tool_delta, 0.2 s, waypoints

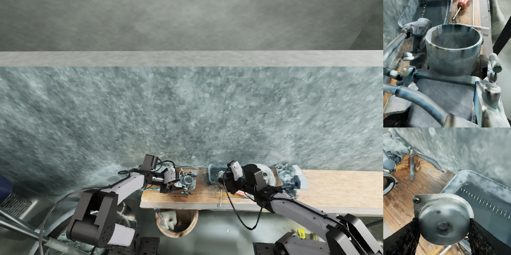R 145 758 366, -60 58 56, 77 21 61, 50. L -79 781 352, 80 59 10, 9 5 -99, 54. Camera 869, -2 73 69, 100 2 0

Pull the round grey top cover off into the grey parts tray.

R502540492464484526493 L500495500503482503460
